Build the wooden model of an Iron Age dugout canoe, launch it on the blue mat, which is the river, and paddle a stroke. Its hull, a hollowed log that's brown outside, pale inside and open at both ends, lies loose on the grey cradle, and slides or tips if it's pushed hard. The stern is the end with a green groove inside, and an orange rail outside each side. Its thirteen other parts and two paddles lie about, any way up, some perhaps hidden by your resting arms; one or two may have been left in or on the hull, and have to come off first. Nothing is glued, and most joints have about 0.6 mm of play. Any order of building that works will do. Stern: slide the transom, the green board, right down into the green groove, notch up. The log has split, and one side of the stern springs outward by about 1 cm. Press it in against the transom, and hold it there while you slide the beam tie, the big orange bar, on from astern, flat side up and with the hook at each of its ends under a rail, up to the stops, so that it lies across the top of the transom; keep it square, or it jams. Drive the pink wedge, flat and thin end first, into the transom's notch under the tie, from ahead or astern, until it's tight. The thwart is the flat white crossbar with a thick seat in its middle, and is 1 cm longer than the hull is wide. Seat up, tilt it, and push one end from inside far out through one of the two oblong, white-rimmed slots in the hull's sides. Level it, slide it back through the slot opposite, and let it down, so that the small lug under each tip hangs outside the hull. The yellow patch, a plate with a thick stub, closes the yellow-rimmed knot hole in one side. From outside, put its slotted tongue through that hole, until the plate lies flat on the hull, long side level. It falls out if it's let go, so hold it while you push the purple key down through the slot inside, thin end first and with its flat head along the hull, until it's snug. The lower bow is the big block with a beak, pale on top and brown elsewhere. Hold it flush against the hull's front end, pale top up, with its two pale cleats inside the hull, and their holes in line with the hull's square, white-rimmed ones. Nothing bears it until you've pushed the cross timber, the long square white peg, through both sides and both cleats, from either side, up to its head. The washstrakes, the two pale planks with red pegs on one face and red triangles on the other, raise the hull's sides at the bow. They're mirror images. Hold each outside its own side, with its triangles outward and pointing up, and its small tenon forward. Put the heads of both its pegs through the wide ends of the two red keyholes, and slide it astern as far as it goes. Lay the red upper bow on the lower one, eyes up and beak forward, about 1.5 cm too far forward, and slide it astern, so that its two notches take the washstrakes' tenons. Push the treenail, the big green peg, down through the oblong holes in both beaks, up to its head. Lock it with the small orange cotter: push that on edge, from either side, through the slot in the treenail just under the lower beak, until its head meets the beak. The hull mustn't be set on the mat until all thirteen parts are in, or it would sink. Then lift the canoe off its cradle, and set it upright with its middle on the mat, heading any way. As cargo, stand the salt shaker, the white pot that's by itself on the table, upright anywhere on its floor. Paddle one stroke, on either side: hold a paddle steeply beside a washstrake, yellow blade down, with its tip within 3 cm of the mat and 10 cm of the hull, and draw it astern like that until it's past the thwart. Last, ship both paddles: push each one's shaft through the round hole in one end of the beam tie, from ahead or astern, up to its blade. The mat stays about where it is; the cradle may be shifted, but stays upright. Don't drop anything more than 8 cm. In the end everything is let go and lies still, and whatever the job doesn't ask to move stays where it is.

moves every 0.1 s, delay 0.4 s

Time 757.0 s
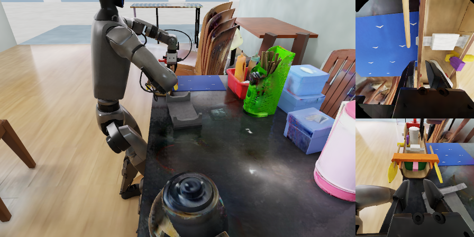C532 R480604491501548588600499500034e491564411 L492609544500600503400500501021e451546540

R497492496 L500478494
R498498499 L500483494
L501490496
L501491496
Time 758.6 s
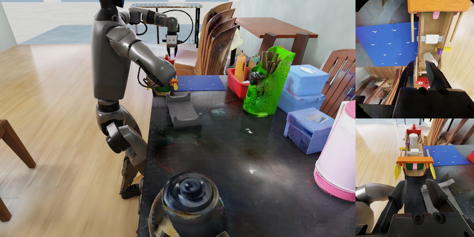C532 R480597484501547588600501499040e490556404 L492588542500600503400500501021e448535541

L501501498
L501501498
L501501498
L501501498
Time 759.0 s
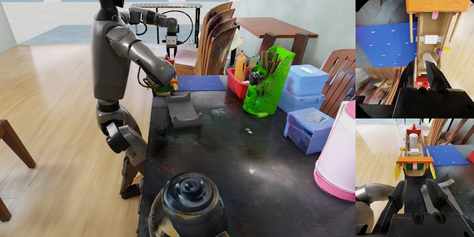C532 R480597484501547588600501499040e490556404 L492588542500600503400500501021e448535541

L501501498
hold
hold
hold
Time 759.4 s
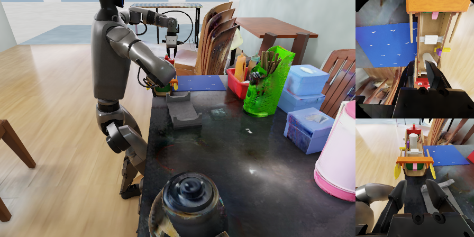C532 R480597484501547588600501499040e490556404 L492588542500600502400500501021e448535541

hold
hold
hold
hold
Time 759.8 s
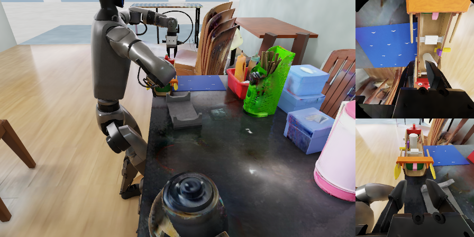C532 R480597484501547588600501499040e490556404 L492588541500600502400500502021e448535541

hold
hold
hold
hold
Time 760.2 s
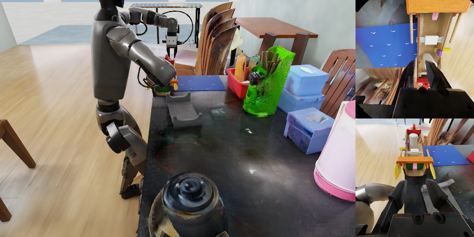C532 R480597484501547588600501499040e490556404 L492588541500600502400500502021e448535541

done
